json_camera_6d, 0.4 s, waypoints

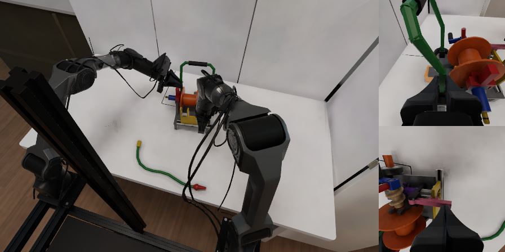R 47 -27 837, -5 38 92, -15 91 -38, 0. L -39 -173 945, 87 39 32, -16 81 -56, 10. Camera 799, 0 -57 -82
{"right": {"position": [0.047, -0.027, 0.837], "rotation": [0.988, 0.157, -0.015, -0.150, 0.911, -0.385], "gripper": 0.000}, "left": {"position": [-0.039, -0.173, 0.945], "rotation": [0.473, -0.437, -0.765, -0.158, 0.813, -0.561], "gripper": 0.010}}

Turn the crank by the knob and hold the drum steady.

{"right": {"position": [0.048, -0.017, 0.847], "rotation": [0.988, 0.154, -0.023, -0.150, 0.907, -0.392], "gripper": 0.000}, "left": {"position": [-0.038, -0.169, 0.947], "rotation": [0.475, -0.431, -0.768, -0.167, 0.812, -0.559], "gripper": 0.000}}
